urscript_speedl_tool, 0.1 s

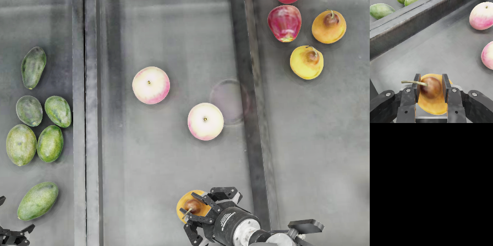R 14 1157 171, -58 69 43, 60 1 80, 35. L -334 1163 154, 43 76 48, -75 0 66, 80. Camera 1274, 0 96 28, 100 0 0

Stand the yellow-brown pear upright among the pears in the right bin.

speedl(in_tool([-0.001, 0.114, -0.192, -0.05, -0.05, 0.03]), a=5) # right
rq_move(255) # right
speedl(in_tool([0.000, 0.000, 0.000, 0.00, 0.00, 0.00]), a=5) # left
rq_move(21) # left
